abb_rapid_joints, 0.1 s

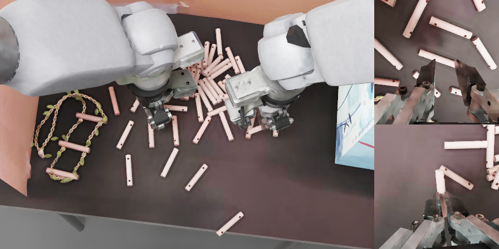R joints 52 74 -127 96 60 -17 -28, 436 -148 57, -1 1 -100, 96 29 -1, 8. L joints -43 -83 112 -82 -96 41 17, 459 53 52, -6 -1 -100, -94 -34 6, 24. Camera 105 27 1014, 34 -3 -94, -10 -100 0
T_ROB_R: MoveAbsJ [52.5,73.7,-126.7,96.5,59.8,-16.5,-28.0], vmax, fine, tool0;
T_ROB_R: g_MoveTo 8.3;
T_ROB_L: MoveAbsJ [-42.8,-83.1,111.9,-82.0,-96.4,41.3,16.7], vmax, fine, tool0;
T_ROB_L: g_MoveTo 24.0;

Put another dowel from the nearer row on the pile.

T_ROB_R: MoveAbsJ [50.6,74.1,-125.3,90.1,55.4,-13.5,-32.7], vmax, fine, tool0;
T_ROB_R: g_MoveTo 0.0;
T_ROB_L: MoveAbsJ [-43.8,-81.2,112.3,-86.1,-108.7,41.5,6.9], vmax, fine, tool0;
T_ROB_L: g_MoveTo 23.9;
